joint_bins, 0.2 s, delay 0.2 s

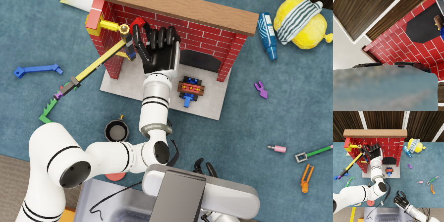R joints -12 -107 34 -86 -1 -27 43, 296 -104 114, 88 9 47, 31 64 -70, 21, tips -13 78 128, -11 123 133, -17 90 80, -35 89 75, -54 94 72. L joints -121 -71 0 -93 -50 67 -159, 544 124 413, 52 77 36, 71 -16 -68, 17, tips 19 76 128, 23 117 134, 24 86 78, 40 87 71, 58 93 65. Camera 195 -17 1360, 17 4 -98, 21 -98 0

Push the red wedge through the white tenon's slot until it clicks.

128 128 128 128 128 128 128 69 128 128 128 128 128 128 128 128 128 128 128 128 128 128 128 127 129 128 128 130 129 128 0 128 128 128 128 128 128 128 128 128 128 128 128 128 128 128
